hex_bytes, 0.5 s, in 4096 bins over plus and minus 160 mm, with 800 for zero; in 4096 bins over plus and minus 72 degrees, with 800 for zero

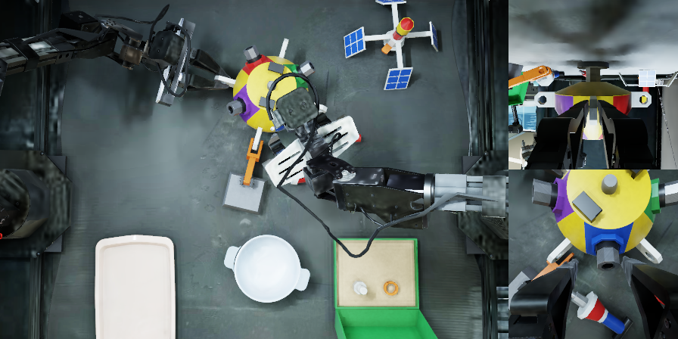R 51 786 128, -30 81 51, 86 0 50, 44. L -68 843 228, 91 31 -27, 28 1 96, 8. Camera 907, -1 100 8, 100 1 0

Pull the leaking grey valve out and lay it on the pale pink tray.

7FF8088307F77FF7FA8307FA8027FB7FC7FD807FFF
